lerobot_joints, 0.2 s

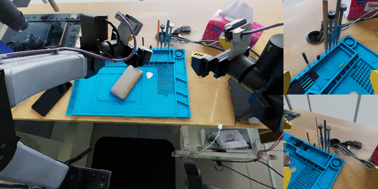R joints 11 84 40 27 -24 -7, 407 -109 184, 78 56 -28, 58 -81 -1, 92. L joints -9 101 57 10 28 14, 454 106 125, 65 -58 -49, -64 -77 5, 93. Camera 79 17 552, 40 12 -91, 13 -99 -7
{"right_j1.pos": 11.0, "right_j2.pos": 84.4, "right_j3.pos": 40.4, "right_j4.pos": 26.7, "right_j5.pos": -24.3, "right_j6.pos": -6.7, "right_grip.pos": 99, "left_j1.pos": -8.8, "left_j2.pos": 101.3, "left_j3.pos": 57.0, "left_j4.pos": 10.4, "left_j5.pos": 28.1, "left_j6.pos": 14.0, "left_grip.pos": 100}

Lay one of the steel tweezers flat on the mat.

{"right_j1.pos": 11.0, "right_j2.pos": 84.4, "right_j3.pos": 40.4, "right_j4.pos": 26.7, "right_j5.pos": -24.3, "right_j6.pos": -6.7, "right_grip.pos": 100, "left_j1.pos": -7.6, "left_j2.pos": 102.9, "left_j3.pos": 59.2, "left_j4.pos": 20.9, "left_j5.pos": 33.3, "left_j6.pos": 11.7, "left_grip.pos": 100}
